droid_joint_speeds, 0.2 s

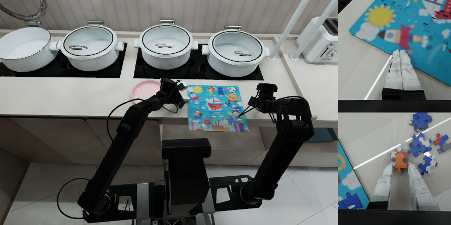R joints -14 112 -59 -5 -13 16, 418 -467 30, 56 -36 -75, -55 -83 0, 26. L joints -36 152 -119 -1 -27 17, 489 -102 15, 36 -79 -50, -91 -41 -1, 0. Camera -113 44 809, 54 -4 -84, -6 -100 0

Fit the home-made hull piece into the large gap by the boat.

[-0.03, -0.04, 0.05, -0.03, 0.15, -0.19, 0.81, 0.00, 0.00, 0.00, 0.00, 0.00, 0.00, 1.00]
